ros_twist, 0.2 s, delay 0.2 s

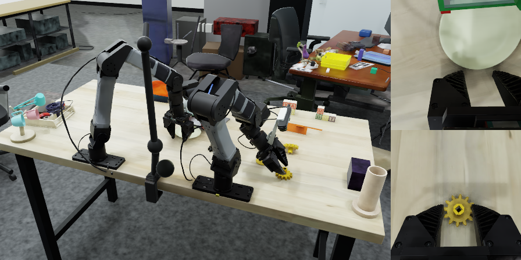R 152 -431 39, 3 -73 -68, -100 -1 -3, 46. L 249 17 19, 8 -4 -100, -27 -96 1, 49. Camera -879 -484 740, 81 31 -49, 36 -93 0

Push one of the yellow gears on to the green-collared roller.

right_twist: {linear: {x: 0.001, y: 0.000, z: 0.003}, angular: {x: 0.00, y: 0.00, z: 0.00}}
right_gripper: {position: 0.046}
left_twist: {linear: {x: 0.000, y: 0.000, z: 0.000}, angular: {x: 0.00, y: 0.00, z: 0.00}}
left_gripper: {position: 0.050}
